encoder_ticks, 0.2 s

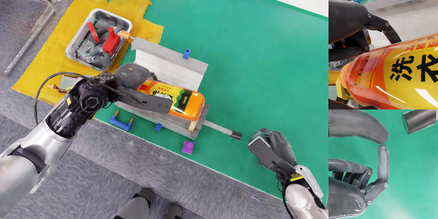R joints -30 -26 57 -70 4 -3 2, 421 -138 61, 2 69 -73, 100 -3 0, 4, tips 43 119 77, 48 113 138, 32 95 72, 10 104 72, -13 111 70. L joints -13 20 -13 -107 -36 -49 28, 393 230 127, 1 -24 -97, -100 -5 0, 69, tips 46 -110 131, 49 -165 153, 18 -97 70, -3 -104 71, -18 -108 68. Camera 203 77 759, 25 12 -96, 45 -89 0
1703,1748,2694,1250,2099,2019,2070,4,43,119,77,48,113,138,32,95,72,10,104,72,-13,111,70,1904,2278,1900,829,1644,1490,2367,69,46,-110,131,49,-165,153,18,-97,70,-3,-104,71,-18,-108,68

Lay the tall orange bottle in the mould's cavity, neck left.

1703,1748,2694,1250,2099,2019,2070,2,43,119,77,48,113,138,32,95,72,10,104,72,-13,111,70,1926,2266,1919,869,1574,1506,2291,62,46,-110,131,49,-164,153,18,-97,70,-3,-104,71,-18,-108,68
